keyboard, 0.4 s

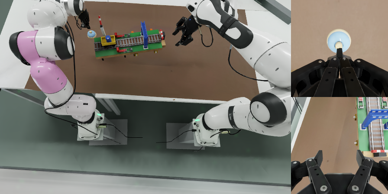R 177 766 579, -51 86 -8, -17 -1 99, 70. L -397 958 821, 1 100 1, 8 -1 100, 0. Camera 1042, 1 95 30, 100 -1 0

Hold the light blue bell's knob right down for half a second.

R> d8 s2 L> x1
